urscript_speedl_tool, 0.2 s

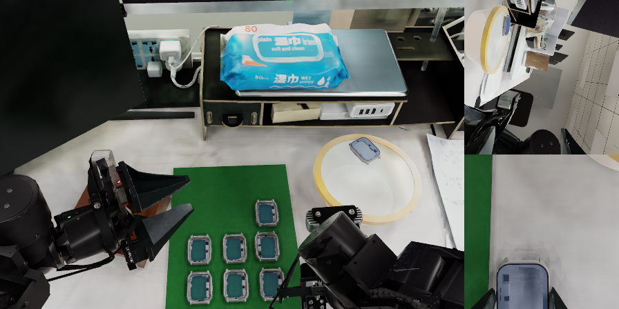R 140 572 193, -3 92 40, 100 0 8, 36. L -61 422 246, 89 10 44, 0 -97 22, 48. Camera 604, 0 80 60, 100 0 0

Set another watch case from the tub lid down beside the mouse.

speedl(in_tool([-0.008, -0.002, 0.016, -0.01, 0.00, 0.02]), a=5) # right
rq_move(181) # right
speedl(in_tool([0.000, 0.000, 0.000, 0.00, 0.00, 0.00]), a=5) # left
rq_move(115) # left
